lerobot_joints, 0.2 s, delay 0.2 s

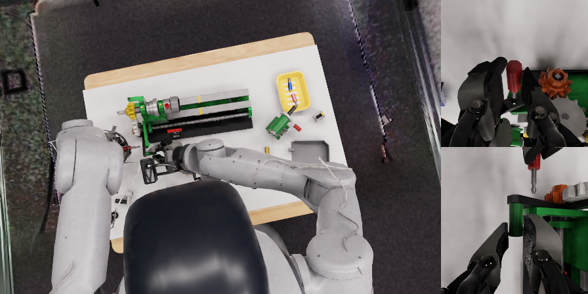R joints -48 -68 13 -85 -81 -16 24, 362 109 81, 30 69 -66, 92 -3 39, 14. L joints -15 -106 109 -82 168 16 -32, 397 207 69, 1 -22 -98, 100 -2 2, 13. Camera 155 -49 1361, 14 -3 -99, -20 -98 0
{"right_j1.pos": -48.3, "right_j2.pos": -68.3, "right_j3.pos": 12.6, "right_j4.pos": -84.9, "right_j5.pos": -81.1, "right_j6.pos": -15.6, "right_j7.pos": 24.3, "right_grip.pos": 11, "left_j1.pos": -14.9, "left_j2.pos": -106.0, "left_j3.pos": 109.5, "left_j4.pos": -82.2, "left_j5.pos": 167.7, "left_j6.pos": 16.0, "left_j7.pos": -32.2, "left_grip.pos": 11}

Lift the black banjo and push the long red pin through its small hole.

{"right_j1.pos": -48.3, "right_j2.pos": -68.3, "right_j3.pos": 12.6, "right_j4.pos": -84.9, "right_j5.pos": -81.0, "right_j6.pos": -15.7, "right_j7.pos": 24.3, "right_grip.pos": 10, "left_j1.pos": -15.1, "left_j2.pos": -105.9, "left_j3.pos": 109.2, "left_j4.pos": -82.8, "left_j5.pos": 167.7, "left_j6.pos": 15.1, "left_j7.pos": -33.1, "left_grip.pos": 0}
